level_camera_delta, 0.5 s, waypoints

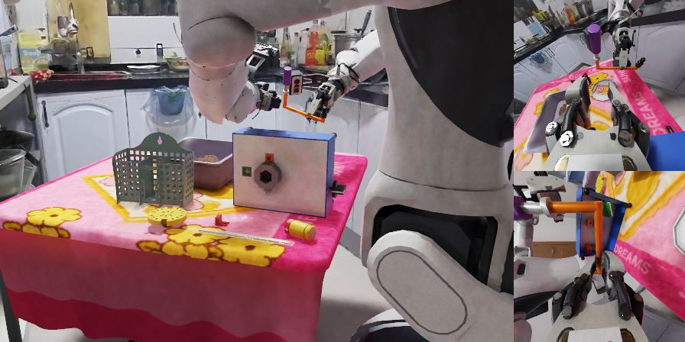R 143 203 1255, -53 42 -73, 0 87 49, 9. L 39 146 1178, 44 10 89, 86 26 -45, 31. Camera 395, 0 28 96, 100 0 0

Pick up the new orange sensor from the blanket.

R487490477492500506491 L504497530503506500499
